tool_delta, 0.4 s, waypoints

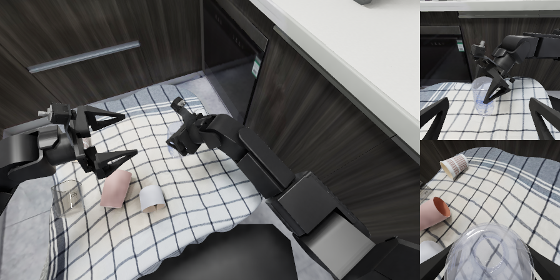R -97 475 291, -73 62 30, 50 16 85, 67. L -184 349 216, 86 26 44, 45 2 -89, 98. Base. Camera 615, 0 87 50, 100 0 0

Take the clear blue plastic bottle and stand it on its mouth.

R482498528489489486495 L501501500500500500501
